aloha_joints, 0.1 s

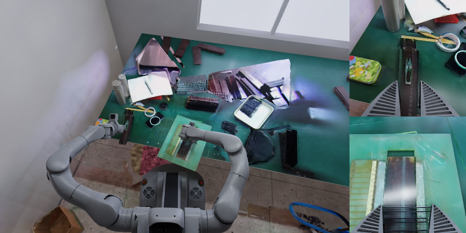R joints 11 -28 -122 -89 163 1 -59, 607 -132 29, 31 -13 -94, -36 -93 1, 86. L joints -36 67 141 -99 -121 27 25, 653 366 137, 58 -1 -82, -1 -100 0, 40. Camera -114 -37 1420, 56 1 -83, 2 -100 0
[-0.624, 1.161, 2.454, -1.724, -2.118, 0.467, 0.441, 0.33, 0.189, -0.485, -2.137, -1.548, 2.853, 0.013, -1.026, 0.72]

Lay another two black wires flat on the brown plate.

[-0.624, 1.161, 2.454, -1.724, -2.118, 0.467, 0.441, 0.35, 0.175, -0.471, -2.135, -1.542, 2.846, 0.031, -1.018, 0.63]
